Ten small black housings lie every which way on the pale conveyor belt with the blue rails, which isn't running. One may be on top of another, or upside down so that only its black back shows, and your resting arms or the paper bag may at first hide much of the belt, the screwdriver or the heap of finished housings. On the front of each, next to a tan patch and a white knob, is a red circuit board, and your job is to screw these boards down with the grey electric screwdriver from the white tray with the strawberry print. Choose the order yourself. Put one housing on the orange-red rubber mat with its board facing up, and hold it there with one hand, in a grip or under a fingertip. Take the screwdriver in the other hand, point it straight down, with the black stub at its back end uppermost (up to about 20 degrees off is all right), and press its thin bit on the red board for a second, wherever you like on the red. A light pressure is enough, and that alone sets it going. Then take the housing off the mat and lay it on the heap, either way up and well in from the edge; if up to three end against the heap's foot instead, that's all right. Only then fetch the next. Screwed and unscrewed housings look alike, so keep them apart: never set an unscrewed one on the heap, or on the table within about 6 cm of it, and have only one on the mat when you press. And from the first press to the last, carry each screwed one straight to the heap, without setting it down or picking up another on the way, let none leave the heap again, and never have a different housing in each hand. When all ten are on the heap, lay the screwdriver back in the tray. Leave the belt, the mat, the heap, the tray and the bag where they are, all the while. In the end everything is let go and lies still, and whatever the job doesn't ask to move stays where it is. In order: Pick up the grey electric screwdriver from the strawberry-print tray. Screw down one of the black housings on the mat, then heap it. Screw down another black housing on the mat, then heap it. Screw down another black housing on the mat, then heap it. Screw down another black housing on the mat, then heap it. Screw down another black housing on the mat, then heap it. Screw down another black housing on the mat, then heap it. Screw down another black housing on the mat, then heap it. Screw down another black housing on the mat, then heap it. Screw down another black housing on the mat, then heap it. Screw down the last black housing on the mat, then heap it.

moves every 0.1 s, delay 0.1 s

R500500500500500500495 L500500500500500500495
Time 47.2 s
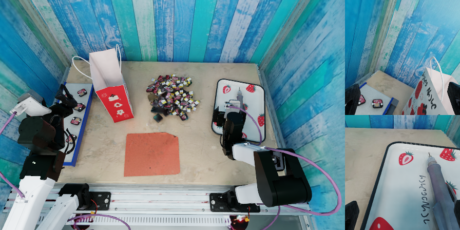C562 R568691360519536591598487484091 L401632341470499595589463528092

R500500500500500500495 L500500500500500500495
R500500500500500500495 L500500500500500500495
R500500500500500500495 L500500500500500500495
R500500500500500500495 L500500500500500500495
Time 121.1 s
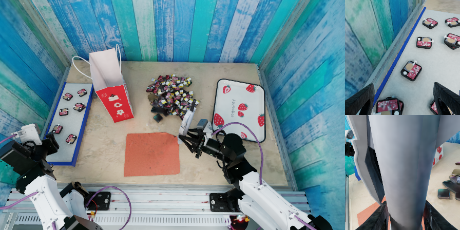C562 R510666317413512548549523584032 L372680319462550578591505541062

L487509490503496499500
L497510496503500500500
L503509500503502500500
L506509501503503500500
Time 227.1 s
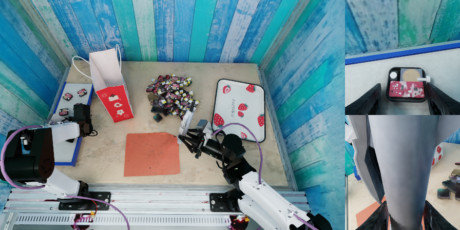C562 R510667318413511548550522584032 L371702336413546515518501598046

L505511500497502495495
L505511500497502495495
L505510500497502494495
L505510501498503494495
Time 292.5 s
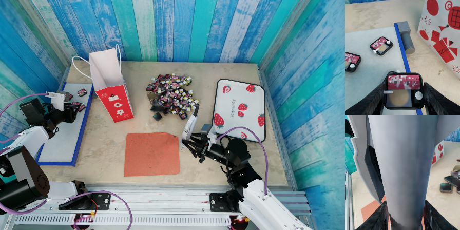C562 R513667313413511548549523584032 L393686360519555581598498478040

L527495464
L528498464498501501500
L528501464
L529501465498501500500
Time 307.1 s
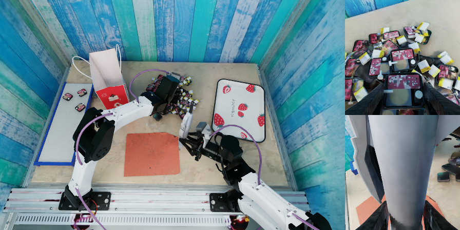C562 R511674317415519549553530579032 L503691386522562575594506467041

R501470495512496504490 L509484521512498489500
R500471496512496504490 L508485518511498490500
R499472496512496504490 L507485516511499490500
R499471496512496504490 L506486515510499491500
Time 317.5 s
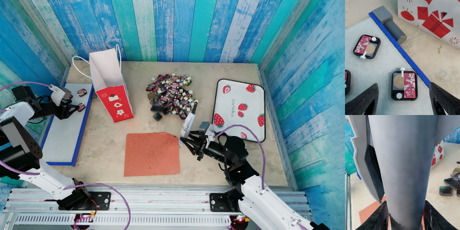C562 R511666315413511548549523584032 L388693366545566560580499440053

L504494504505504497500
L505496503504504496500
L505498502504503496500
L505496502504503496500
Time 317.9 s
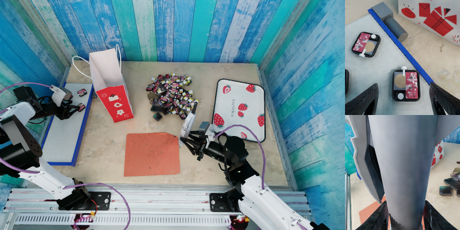C562 R511666315413511548549523584032 L388695366545567559580499440053

L505493502505503497500
L506493501504503496500
L506493501504503496500
L506493500504503496500
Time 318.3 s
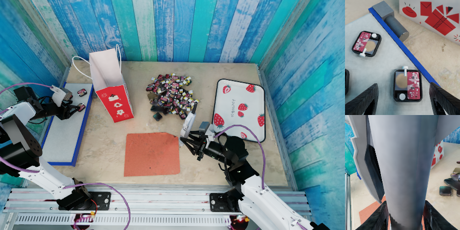C562 R511666315413511548549523584032 L387696366545567559580499440053

L506493500504503496500
L506493500504503496500
L507493500504503496500
L507493500504503496500
L506493500504503496500
L506492501504503497500
L505492501503503497500
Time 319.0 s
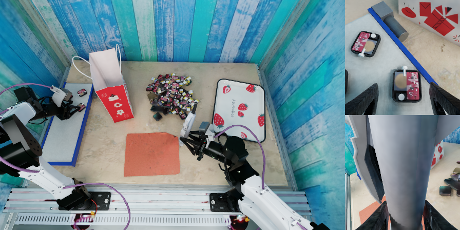C562 R511666315413511548549523584032 L387696366546566560580499440053

L506493501503503497500
L506493501503503497500
L505493501503503497500
L506493501503503497500
L506493501503503497500
L505492501503503497500
L505492501503503497500
L505492501503503497500
L506492501503503497500
L506492501503503497500
L505493501503502498500
L504493500502502498500
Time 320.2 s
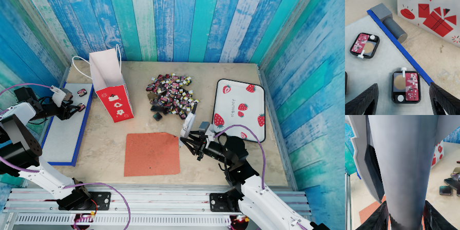C562 R511666315413511548549523584032 L388696366547565560579499439053

L504494500502502498500
L504494500502502498500
L504499502504502498500
L505504504506502497500
L504511502505502498500
L503514500503501498500
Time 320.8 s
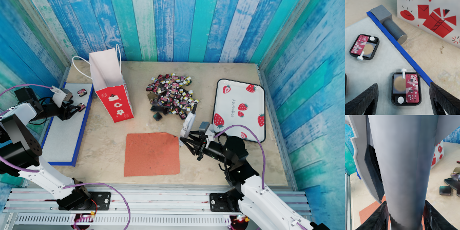C562 R511666315413511548549523584032 L388697367548564561579499439053

L502512500
L501505501503501499500
L500503501
L500503501502501499500
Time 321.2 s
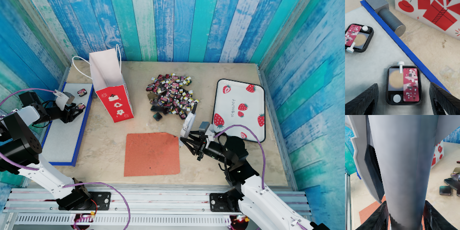C562 R511666315413511548549523584032 L388702366548563561579499439053

L501505500
L502507499501501499500
L502508498
L502510497499500499500
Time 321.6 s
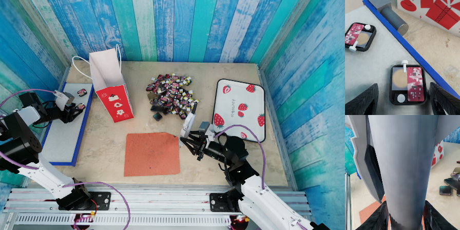C562 R511666315413511548549523584032 L388703367548563562579500439053

L502509496
L502509495
L502509495497500499500
L502509495497500499500
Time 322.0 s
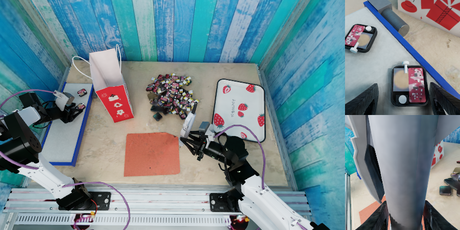C562 R511666315413511548549523584032 L388703367548562563579501439053

L502509495497500499500
L502509495497500499500
L502509495497500499500
L502509495497500499500
L502509495497500499500
L502509495497500499500
L502509496496500499500
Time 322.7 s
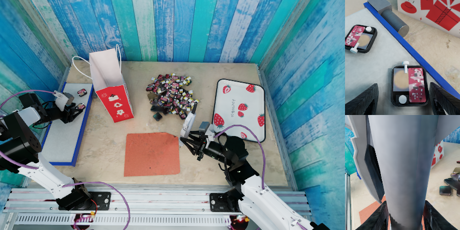C562 R511666315413511548549523584032 L388703367548561563579501438053

L502509496496499500500
L502508496496499500500
L502508496496499500500
L502509496496499500495
L502509496496499500495
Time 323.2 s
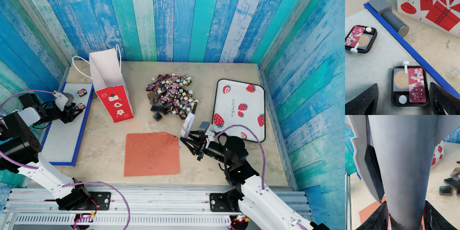C562 R511666315413511548549523584032 L388703367549560563579501438053

L502509495496499500495
L501509496495499500495
L501509495495499500495
L501508496495499501495
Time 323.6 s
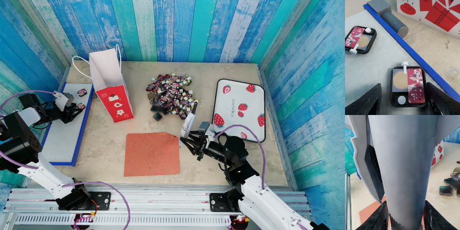C562 R511666315413511548549523584032 L388703367549560563578501438046

L501508496495499501495
L501508496495499501495
L501509496495499501495
L501508496495499501495
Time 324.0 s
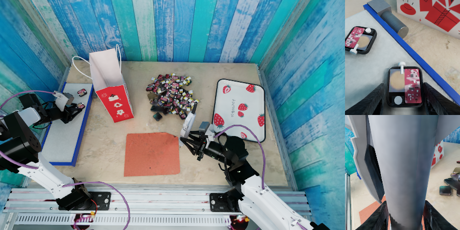C562 R511666315413511548549523584032 L388703367549560563578501438039

L501508496495499501495
L501508496496499500495
L500508496495499500495
L501508496495499500495
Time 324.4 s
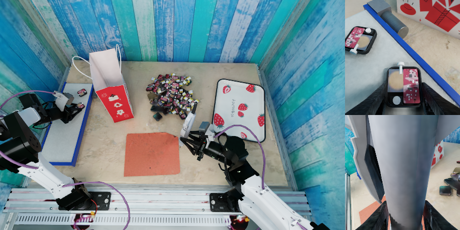C562 R511666315413511548549523584032 L388703367549559563578501438037

L504494493494499499509
L507479490494500497500
L510465487493500496500
L510465488493501496500
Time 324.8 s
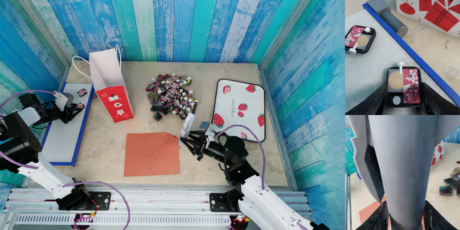C562 R511666315413511548549523584032 L388703366550561562578499438037

L509451492498500498500
L506437498503500501500
L505424501507500503500
L512426494510500505500
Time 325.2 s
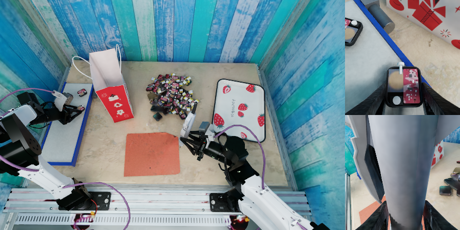C562 R511666315413511548549523584032 L390698362552565556579489439037

L522438484511499505500
L523455482508499504500
L528469478507499502500
L529476478508499502500
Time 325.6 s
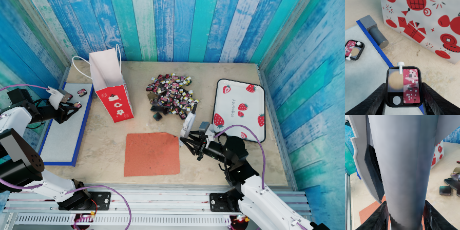C562 R511666315413511548549523584032 L394685357548564560580496440037

L529478477508499502500
L529474480511499503500
L529474483513499503500
L530478482512498502500
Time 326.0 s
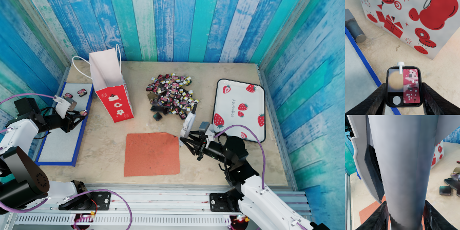C562 R511666315413511548549523584032 L404686346548565559580495441037

L531481484513498501500
L531483486514498501500
L530484488513498500500
L532483493514498499500
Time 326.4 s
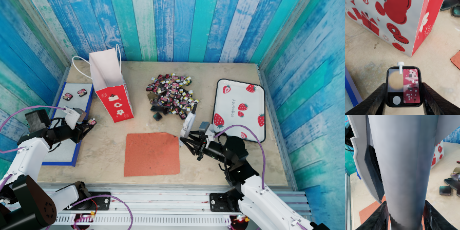C562 R511666315413511548549523584032 L415689336547563561581497441037

L535483497515499498500
L534483499515499497500
L534482504514499496500
L535481509514499495500
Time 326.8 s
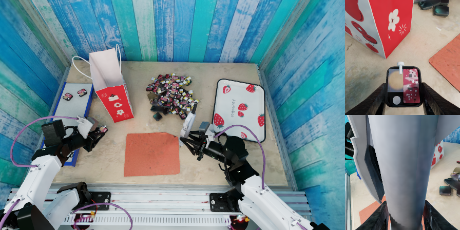C562 R511666315413511548549523584032 L426692330549561562580497440037

L538481511514499495500
L539479512513499494500
L539475516514499494500
L540473519515499493500
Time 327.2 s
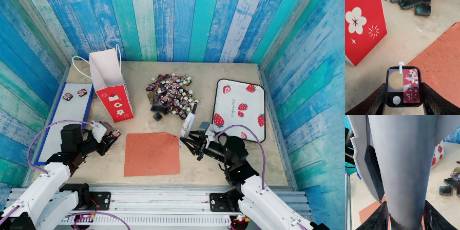C562 R511666315413511548549523584032 L440697327554560559576495436037

L528473519514497493500
L529471519514497493500
L534467519515497492500
L545466518516500491500
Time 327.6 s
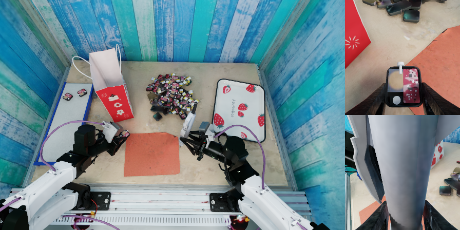C562 R511666315413511548549523584032 L450698328556558559575495434037

L533466518515499491500
L533463520516497490500
L538460520517498489500
L549461517517500489500
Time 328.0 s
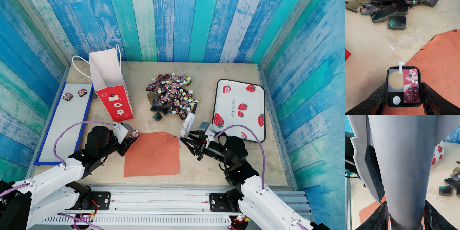C562 R511666315413511548549523584032 L461700328558557558573496431037

L538458519516499488500
R495493508504502503490 L539455520517498487500
R490485516508503505490 L545454520517498486500
R487479523511504507490 L552459515516500486500
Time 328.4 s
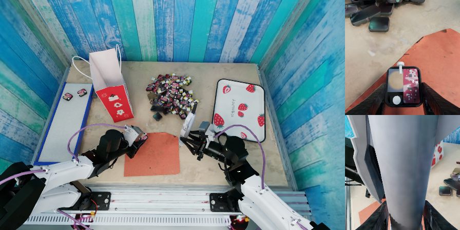C562 R511666316413510548549522584032 L470703326559557557570498429037

R480482529512504508490 L549467512514501486500
R476485532512505509490 L544471512514500485500
R481483525511504509490 L536466514513500485500
R482490521508503508490 L528468513512500485500
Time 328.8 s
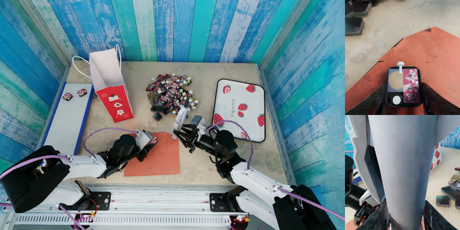C562 R504669324414508550550520584032 L480710323561558554567500426037

R481496519506503507490 L522469513512499486500
R479503517504502505490 L520475511511500487500
R480513513500501502490 L516482508509500489500
R484513509499501501490 L513484508508499490500
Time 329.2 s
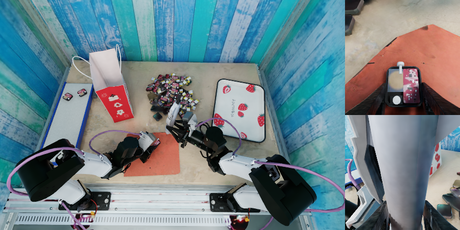C562 R497673330414506550551519584032 L483712324562555556566501425037

R485511508499500501490 L510488506506499492500
R487511506 L508492504504499494500
R491508504 L506493503503499495500
R492507501500501502490 L504497502502500496500
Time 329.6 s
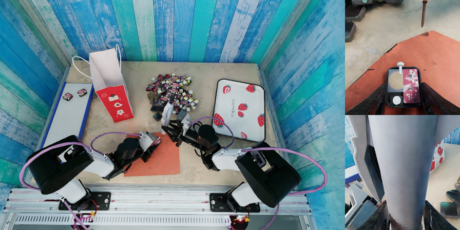C562 R493678332414509549550521584032 L484712325564550558567501425037

R493504499500500502490 L503499501501500497500
R493503498500500501490 L502502500
R493504499 L502504499499500499500
R493506498499500501490 L501506498
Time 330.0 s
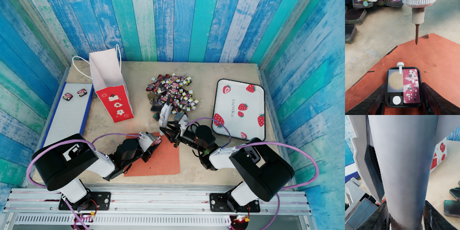C562 R491680332413510548550521584032 L484712326565547559567501425037

R493509499 L500508498498500501500
R494509498498501500490 L499511497497500502500
R496505499 L499511497497500502500
R497502500 L499511497496500503500
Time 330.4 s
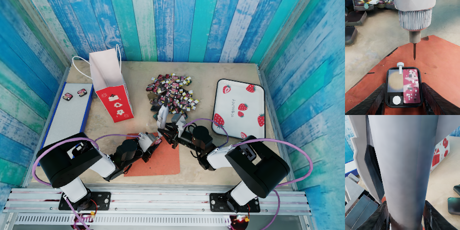C562 R489682331413512548549522584032 L485712326566545560567501426037

R499502501 L499510497496500503500
R500502500 L499510496496500503500
R500503500 L499509496496500503500
R500503500 L499510497496500503500
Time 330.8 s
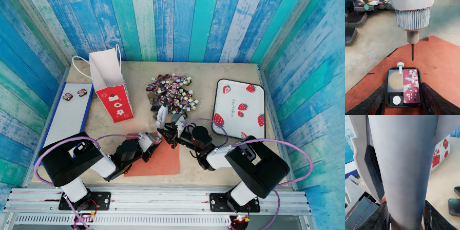C562 R488682331413512548549521584032 L485712326566545560567501426037

R499503499 L499510497496500503500
R499503499 L499510497496500503500
R499503499 L499510496496500503500
R500503499 L499511496496500504500
R500503500 L498511496495500504500
R500502500 L498511497495499504500
L498510498496499503500
L499510497496499503500
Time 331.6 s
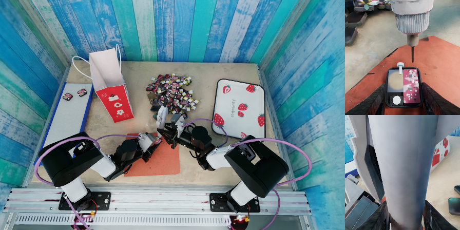C562 R488683331413512548550522584032 L485712326566545560567501426037

L498510498496499503500
R496507497500499501490 L498510498496499504500
R492513494500497501490 L498510497496499504500
R492517494 L498510497496499503500
R494516496 L498510498496499503500
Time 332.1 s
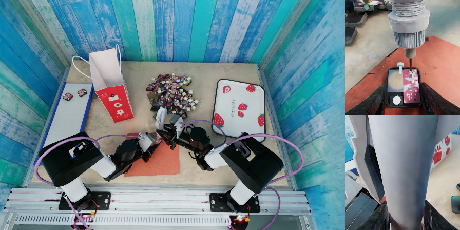C562 R487686331413513547549523584032 L485712326566545560567501426037

R499512496499499500490 L498510498496499503500
R501511495498499499490 L498510497496499504500
R503516494495499496490 L498510497496499504500
R504519493494499495490 L498510497496499503500
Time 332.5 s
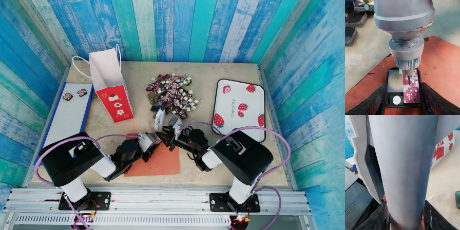C562 R486689330412513546548523585032 L485712326566544560567501426037

R504522492494499494490 L498510498496499503500
R505525492493499494490 L498510498496499503500
R505528491492499493490 L498510497496499504500
R506530490491499492490 L498511497496499504500
R506533490490499492490 L498510497496499504500
R506533490490499492490 L498509498496499503500
R506532490490499492490 L498509498496499503500
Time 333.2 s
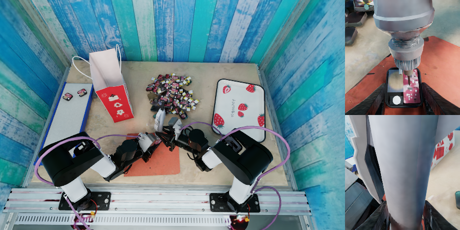C562 R486689330412513546548523585032 L485712326566544560567501426037

R506532490490499491490 L498510498496499503500
R506532490490499491490 L498510497496499503500
R506532490490499491490 L498510497496499503500
R506532490490499491490 L498510497496499504500
R506532490490499491490 L498511497496499504500
R506532490490499491490 L498510497496499504500
R506532490490499492490 L498510498496499503500
R506531490490499492490 L498509498496499503500
R506531491491500492490 L498510498496499503500
R506531491490500492490 L498510497496499503500
